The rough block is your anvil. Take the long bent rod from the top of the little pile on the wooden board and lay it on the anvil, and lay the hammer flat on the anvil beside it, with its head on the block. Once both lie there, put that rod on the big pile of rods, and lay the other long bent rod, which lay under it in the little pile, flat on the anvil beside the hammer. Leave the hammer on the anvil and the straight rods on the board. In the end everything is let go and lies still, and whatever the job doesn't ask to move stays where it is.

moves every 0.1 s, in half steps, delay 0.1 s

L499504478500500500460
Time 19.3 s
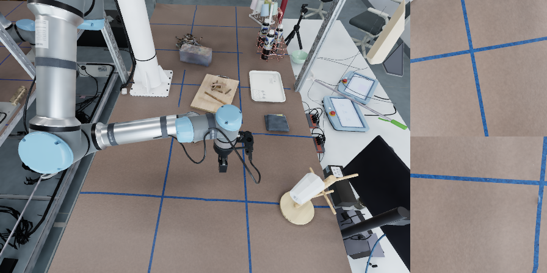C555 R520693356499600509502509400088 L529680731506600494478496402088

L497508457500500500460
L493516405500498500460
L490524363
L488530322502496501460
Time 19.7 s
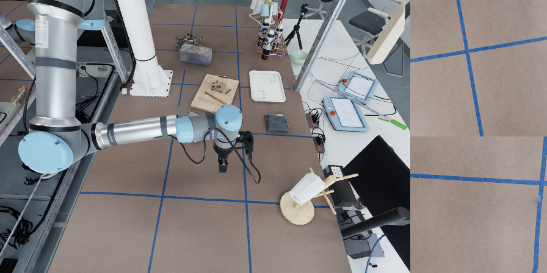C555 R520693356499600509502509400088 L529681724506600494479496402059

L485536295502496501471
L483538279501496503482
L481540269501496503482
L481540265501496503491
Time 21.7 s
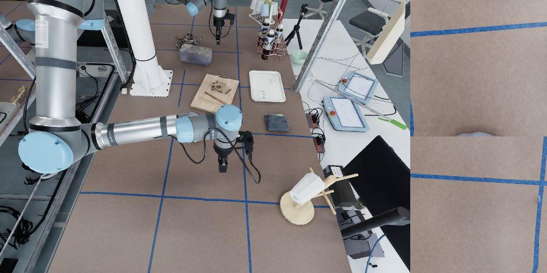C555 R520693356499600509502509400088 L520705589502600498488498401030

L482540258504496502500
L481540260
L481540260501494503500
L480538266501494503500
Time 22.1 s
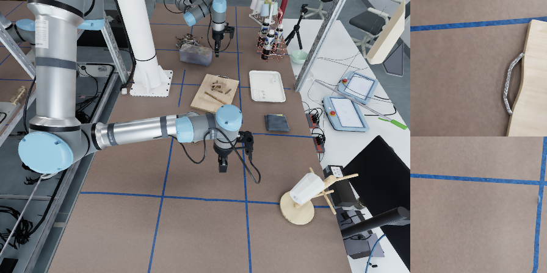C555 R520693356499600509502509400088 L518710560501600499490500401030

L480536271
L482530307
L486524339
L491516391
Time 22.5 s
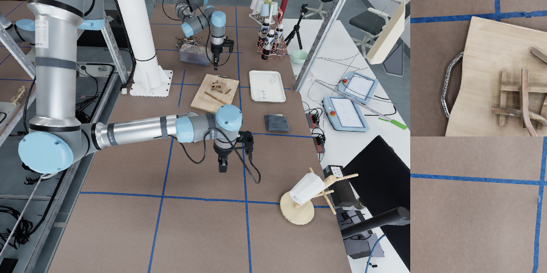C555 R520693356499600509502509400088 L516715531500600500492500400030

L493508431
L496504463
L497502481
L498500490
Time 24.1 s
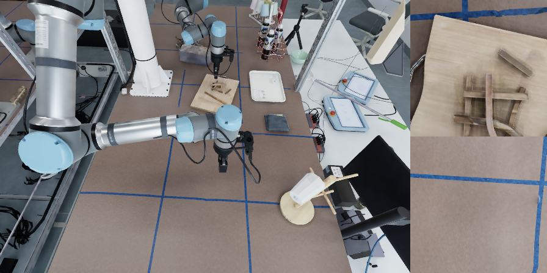C555 R520693356499600509502509400088 L518722523500600500492500400030

L531596503
L521576503
L513560501
L504540500
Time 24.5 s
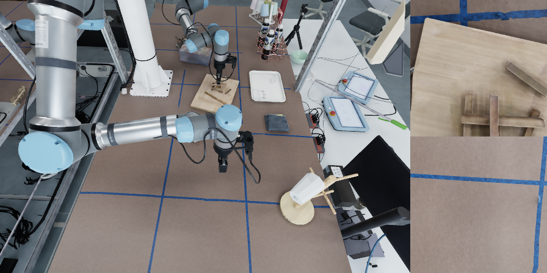C555 R520693356499600509502509400088 L522733523500600500492500400030

L500524500
L500512500502500501470
L500506500502500501470
L500502500500500500470
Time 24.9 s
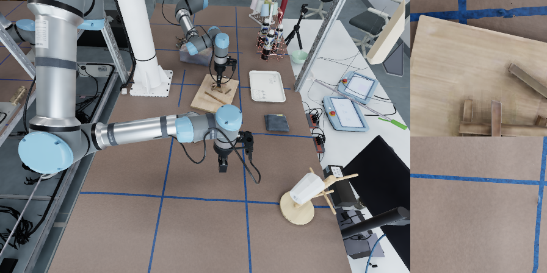C555 R520693356499600509502509400088 L522737523500600500492500400030

hold
L500502500500500500482
L500502500500500500492
L499502502500500500492
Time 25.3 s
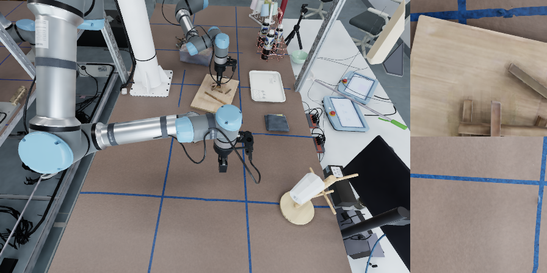C555 R520693356499600509502509400088 L522737523500600500492500400009

L498468505500500500492
L494434508
L472410549500506500492
L453396588500512500492
L429402633500516500492
L410412666500520500492
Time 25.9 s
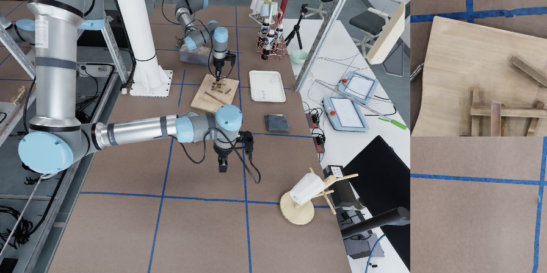C555 R520693356499600509502509400088 L519728527500600500490500401009

L398420687500522500492
L392426697500524500492
L386430701500526500492
L384432705500526500492
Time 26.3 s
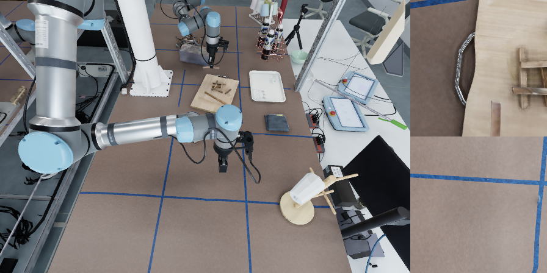C555 R520693356499600509502509400088 L508718548500600500481500402009

L382432704500526500492
L382432704500526500492
L383432702500526500492
L384432700500524500492
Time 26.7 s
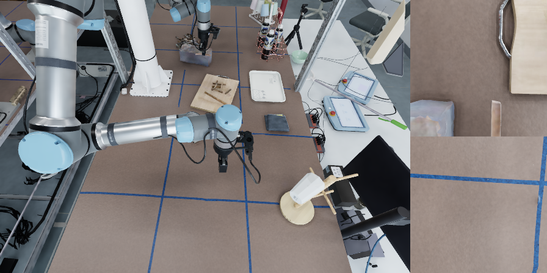C555 R520693356499600509502509400088 L492710575500600500469500405009

L398440678500522500492
L413446654500518500492
L440460607500514500492
L462474566500508500492
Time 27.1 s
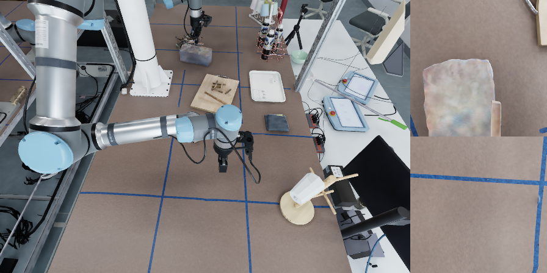C555 R520693356499600509502509400088 L482704594500600500462500408009

L480484535
L490492518
L494496508
L498496504
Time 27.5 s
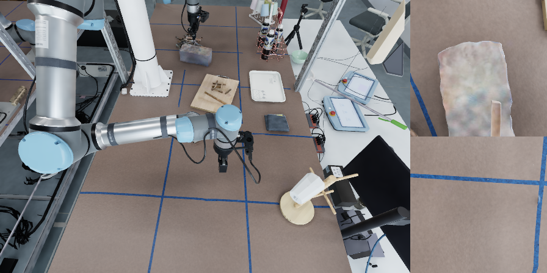C555 R520693356499600509502509400088 L478702600500600500459500409009

hold
hold
hold
hold
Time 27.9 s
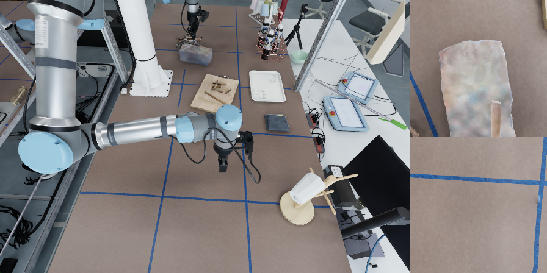C555 R520693356499600509502509400088 L478701601500600500459500409009

hold
L520526489
L538552477500502500492
L559582465
L573602458500504500492
L562606464
L547602473
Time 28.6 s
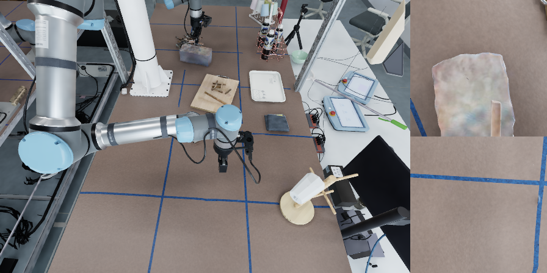C555 R520693356499600509502509400088 L484709597500600500458500409009

L527584483
L515566491
L506544496500500500514
L501528498500500500513
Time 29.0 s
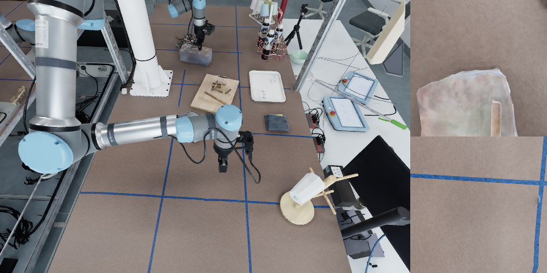C555 R520693356499600509502509400088 L488720595500600500457500409009

L501516498500500500513
L498510499500500500513
L498506499500500500508
L498504499
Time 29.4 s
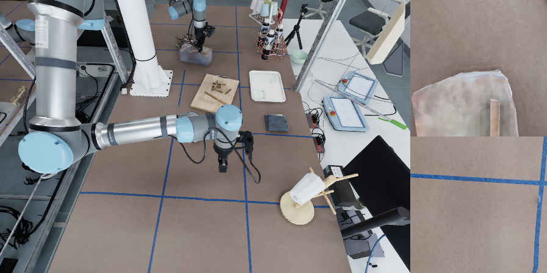C555 R520693356499600509502509400088 L489722595500600500457500409022

hold
hold
hold
hold
R501510527500494500460 L501468503
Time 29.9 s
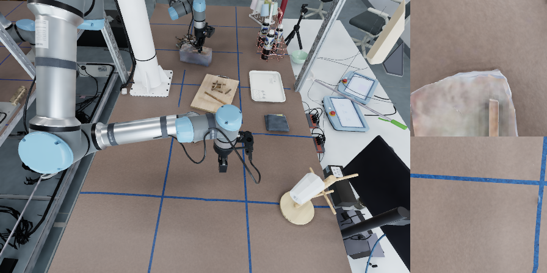C555 R520693356499600509502509400088 L488723595500600500457500409022

R502520555498490499460 L501438507
R504536605496478498460 L515416546
R506550647495470498490 L526404586
R507560682495464498465 L540416633
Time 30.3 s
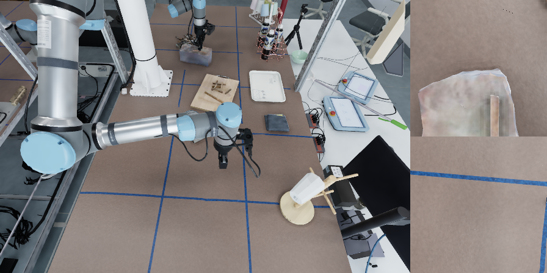C555 R520696362498600508506509401072 L489717596500600500457500409022

R507568704495460498479 L551430669
R508572715495458498493 L556442691
R508574722495456498500 L560450701
R507574724493456497500 L560452707
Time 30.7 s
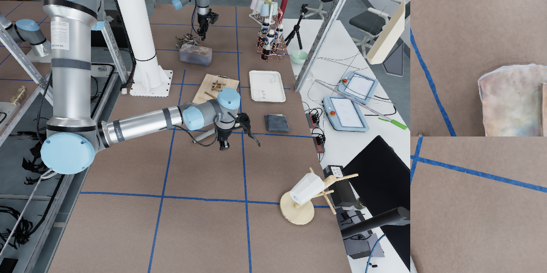C555 R521704384498600505522506403045 L495709614500600500458500409022

R506574725493456495500 L561454710
R506574725493456495500 L561456710
R505574723495456496500 L561458710
R505566699495460496500 L553464687
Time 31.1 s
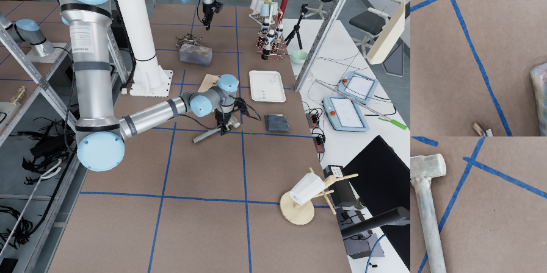C555 R522713411499600502540502408044 L502703639500600500457500410022

R504558670497466497500 L545468662
R501542618496476498500 L531478614
R500526574498486499500 L519484572
R499516541498492499500 L511492540
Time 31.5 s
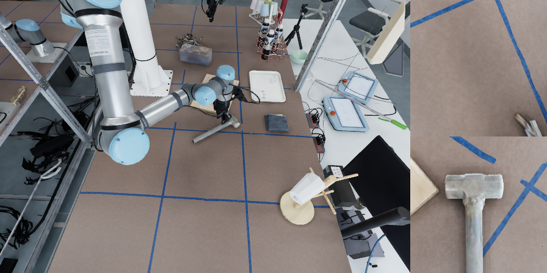C555 R523720432500600501553500415044 L508699659500600500457500409022

R500508520 L505494519
R499504508 L502498510
R498502504 L500498504
hold
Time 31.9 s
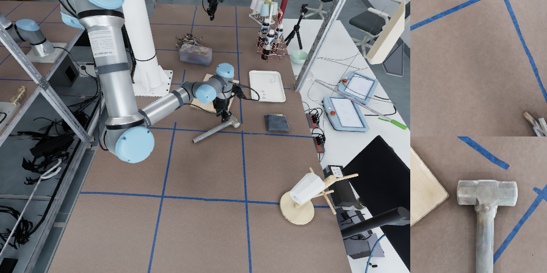C555 R523721435500600500555500416044 L509699663500600500457500409022

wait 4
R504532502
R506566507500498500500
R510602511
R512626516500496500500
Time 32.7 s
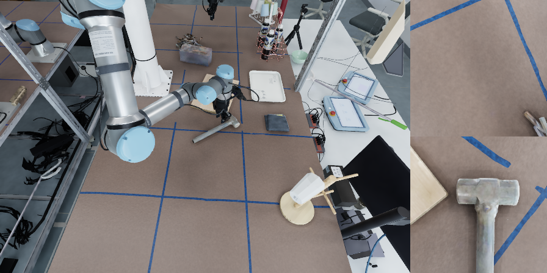C555 R523724435500600499555500416044 L509699663500600500458500409022

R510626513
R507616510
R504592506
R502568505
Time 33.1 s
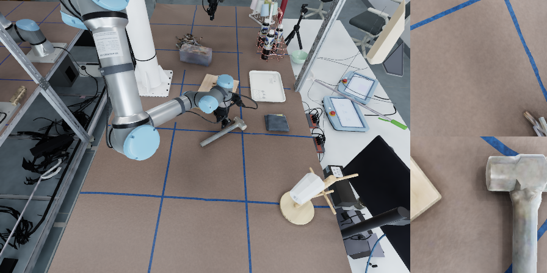C555 R524740437500600499556499417044 L509699663500600500458500409022

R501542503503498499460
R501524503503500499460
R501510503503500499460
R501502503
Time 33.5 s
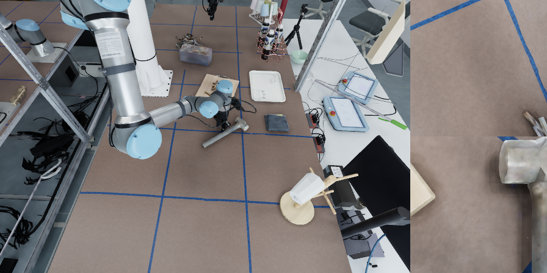C555 R524745437500600500556500417040 L509699663500600500458500409022

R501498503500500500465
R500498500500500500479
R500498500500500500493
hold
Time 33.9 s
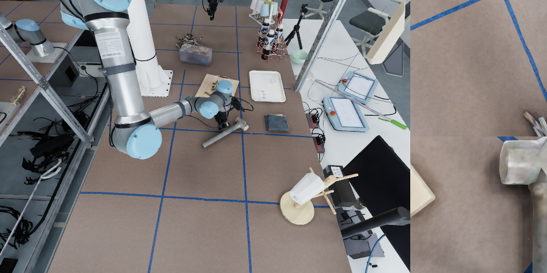C555 R524745437500600500556500417003 L509699663500600500458500409022

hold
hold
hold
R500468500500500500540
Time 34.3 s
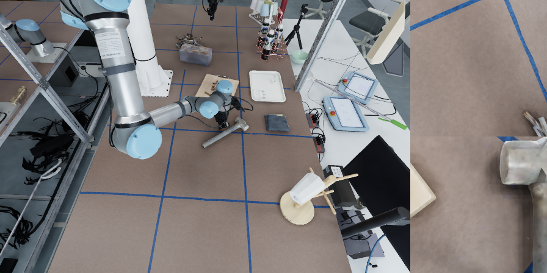C555 R524745437500600500556500417000 L509699663500600500458500409022

R500438500500500500540
R520412489500498500540
R539396480500496500540
R569426467500494500537
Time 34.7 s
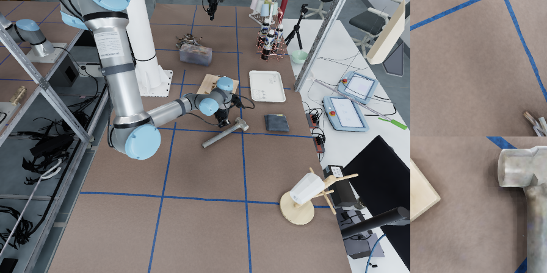C555 R525738437500600500557500418022 L509699663500600500457500409022

R594458456500492500523
R581510464500494500509
R563552471500496500506
R538574482
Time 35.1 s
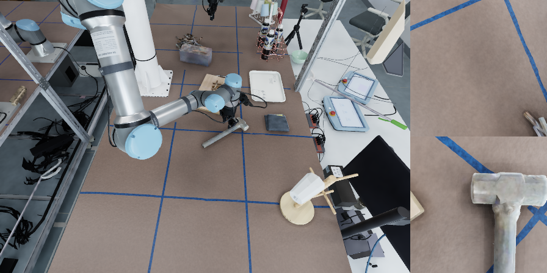C555 R534733433500600500559500419044 L509699663500600500458500409022

R521582492
R511572496
R504560500
R502538501500500500460
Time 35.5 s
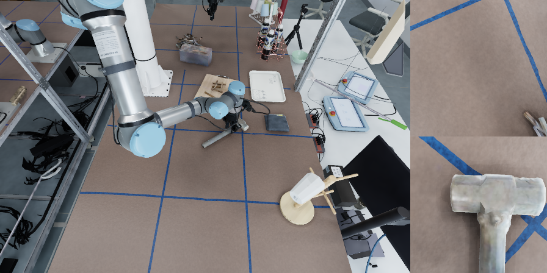C555 R537742431500600500559500419046 L509699663500600500458500409022

R502522501500500500460
R501510503500500500460
R501502503
R501500503500498500462
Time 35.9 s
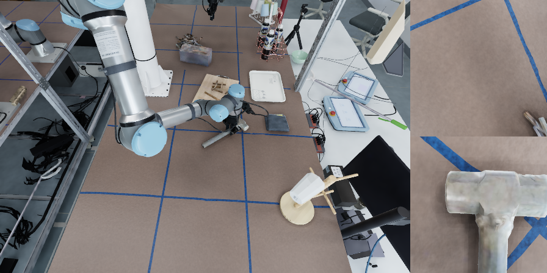C555 R537745431500600500559500419032 L509699663500600500458500409022

R502500501500500500474
R502500501500500500474
R500500500500500500474
R501468503
R499436506
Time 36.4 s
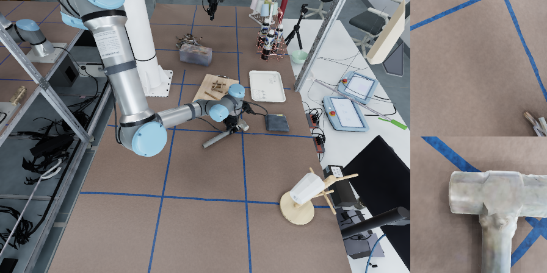C555 R537745431500600500559500420026 L509699663500600500458500409022

R489404541501484498490
R480384576501468498490
R464384622501448498490
R454390655500434500490
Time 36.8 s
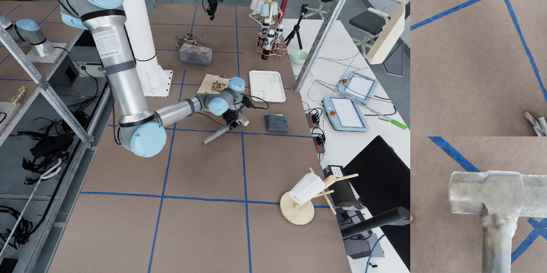C555 R536736435500600500564500423026 L509699663500600500458500409022

R445406685500424500490
R438418700500418500490
R436434710500416500490
R434446716500416500490
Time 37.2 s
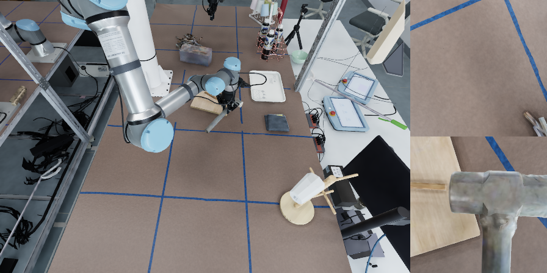C555 R530724455500600500583500445026 L509699663500600500458500409022

R432456719500416500490
R431462721502414501490
R432466724502414501490
R432468724503414499490
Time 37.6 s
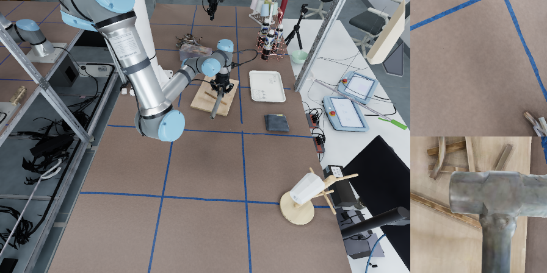C555 R523719481500600499597500477026 L509699663500600500458500409022

R432470724501416498490
R431472721501416498490
R431474723500416500490
R431474723500416500490
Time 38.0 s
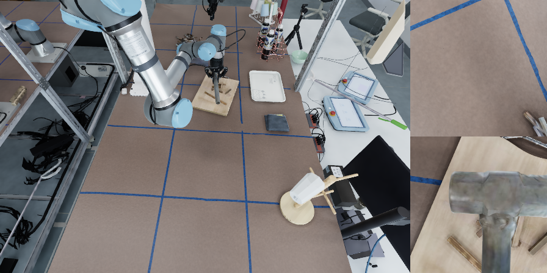C555 R514715511500600500599500517026 L509699663500600500458500409022

R432478724500416500490
R432482726500414500490
R432486726500414500490
R432490726500414500490
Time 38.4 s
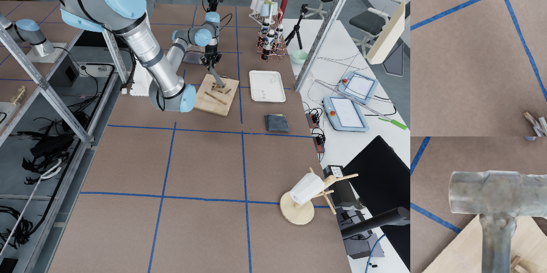C555 R506713537500600500587500550026 L509699663500600500458500409022

R430492725500416500490
R430494725500416500490
R431494727502416501490
R430494729502416501490
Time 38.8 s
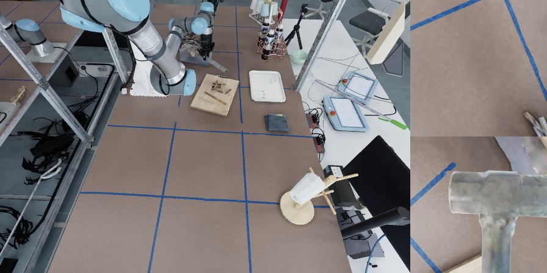C555 R499712560500600499567501574026 L509699663500600500458500409022

R431494727502416501490
R432494726503416499490
R438494700503426499490
R447492676503436499490
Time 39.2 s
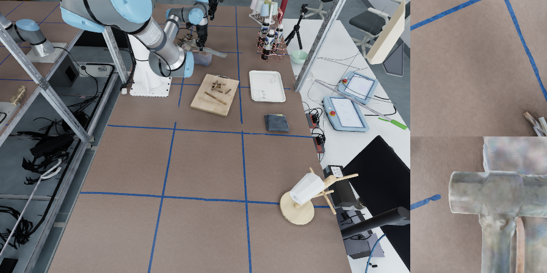C555 R491713587500600499538501593026 L509699663500600500458500409022

R461492623503454499490
R475494581502470501490
R486494546502484501490
R492494527502492501490
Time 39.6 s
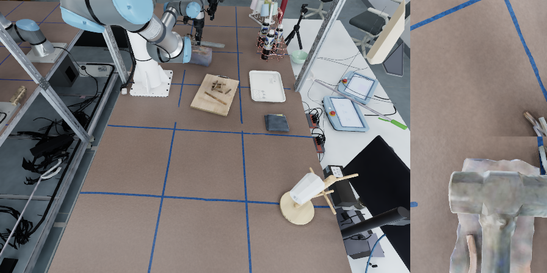C555 R486712603500600499517501599026 L509699663500600500458500409022

R495494515
R497494512
R498494510
R498496505
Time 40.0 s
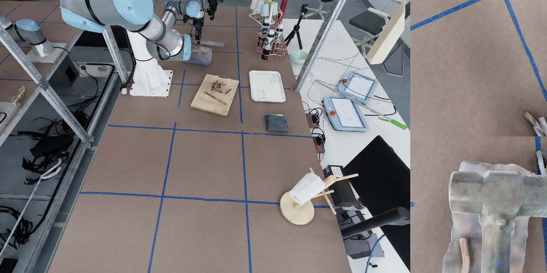C555 R486712605500600499515501599026 L509699663500600500458500409022

hold
hold
hold
hold
R501520503500498500490
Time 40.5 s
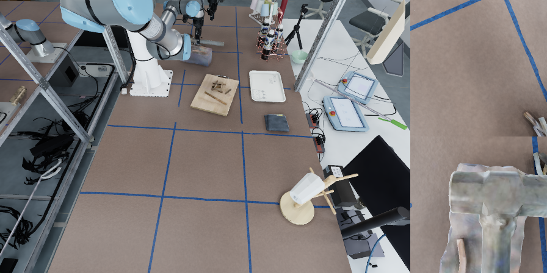C555 R485712606500600500514500599026 L509699663500600500458500409022

R501542507500494500490
R501558507
R502568505
R502556505
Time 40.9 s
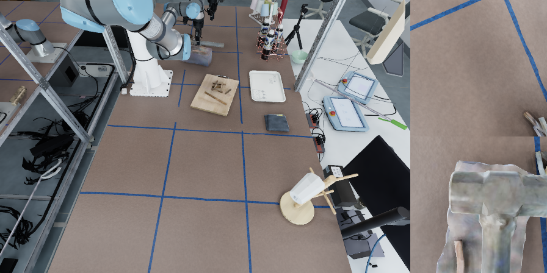C555 R485715606499600500513500599026 L509699663500600500458500409022

R501548503
R502534501498500499514
R502522501498500499512
R502512501498500499512
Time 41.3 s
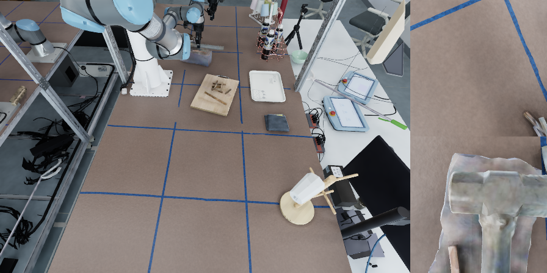C555 R486721607499600500512500599026 L509699663500600500458500409022

R500506500500500500512
R500504500500500500512
R500506496
R500506496
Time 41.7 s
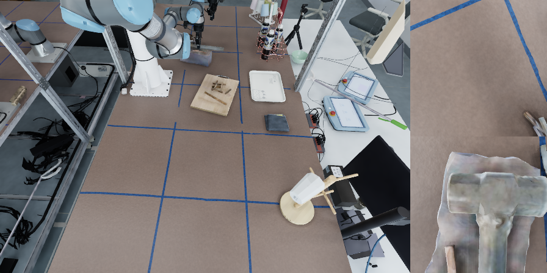C555 R486722607500600500512500599038 L509699663500600500458500409022

R500506496
R500506496
R500506496
R499504497
hold
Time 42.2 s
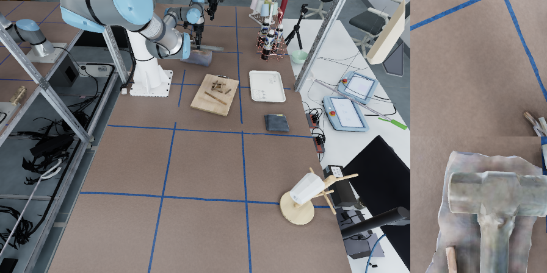C555 R486722607500600500512500599038 L509699663500600500458500409022

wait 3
R502466501
R502434501
R506404472
R510386441
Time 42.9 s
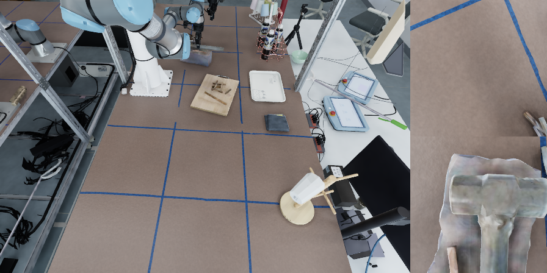C555 R485720607500600500512500599038 L509699663500600500458500409022

R519404386 L490502474
R524428340 L478504447
R529452305 L458508396
R531468284 L442510354
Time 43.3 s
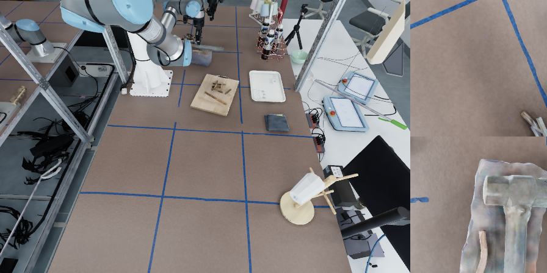C555 R487709596500600500512500599038 L508699660500600500458500409022

R532476274 L427512322
R532480267 L417512302
R533480265 L412512291
R533482265 L409512285
